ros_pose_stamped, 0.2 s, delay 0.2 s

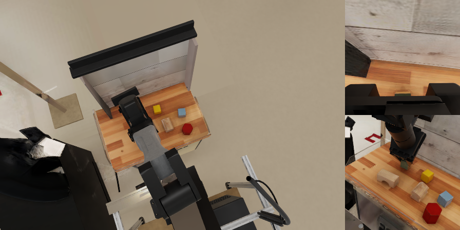R 342 44 26, 62 9 -78, 13 -99 0, 25. Camera 56 1 975, 25 -9 -96, -36 -93 0
pose: {position: {x: 0.3419, y: 0.0439, z: 0.0258}, orientation: {x: -0.941, y: -0.061, z: -0.332, w: 0.024}}
gripper: {position: 0.0254}

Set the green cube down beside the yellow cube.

pose: {position: {x: 0.3423, y: 0.0439, z: 0.0259}, orientation: {x: -0.941, y: -0.061, z: -0.332, w: 0.024}}
gripper: {position: 0.0517}
